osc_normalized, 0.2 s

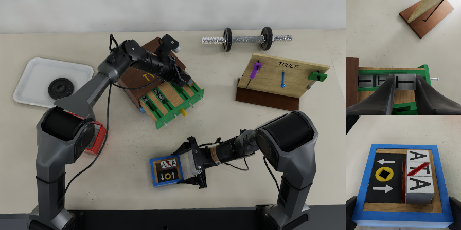R 162 -32 20, -14 81 -57, 99 17 0, 88. L 430 -57 149, 8 -72 -69, -80 -46 39, 22. Camera -1 -4 865, 38 -2 -92, -3 -100 1

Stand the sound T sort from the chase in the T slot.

[-0.002, 0.004, 0.000, 0.000, 0.000, 0.000, -0.45, 0.003, -0.009, 0.000, 0.005, 0.009, -0.009, 0.78]
